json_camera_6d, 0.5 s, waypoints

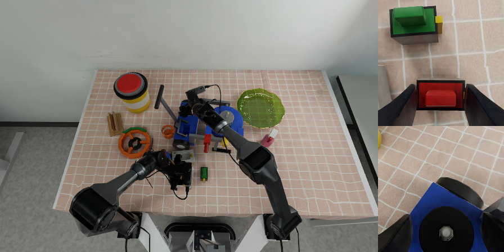R 1 -93 992, -27 -18 95, 91 -37 18, 67. L -18 219 885, 44 46 77, -12 88 -46, 45. Camera 947, -2 -47 -88
{"right": {"position": [0.001, -0.093, 0.992], "rotation": [-0.317, -0.910, -0.266, 0.910, -0.371, 0.184], "gripper": 0.067}, "left": {"position": [-0.018, 0.219, 0.885], "rotation": [0.889, -0.113, -0.443, -0.119, 0.878, -0.463], "gripper": 0.045}}

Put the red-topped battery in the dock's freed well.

{"right": {"position": [0.003, -0.086, 0.997], "rotation": [-0.324, -0.915, -0.238, 0.910, -0.371, 0.185], "gripper": 0.067}, "left": {"position": [-0.018, 0.219, 0.885], "rotation": [0.889, -0.109, -0.445, -0.124, 0.878, -0.462], "gripper": 0.000}}
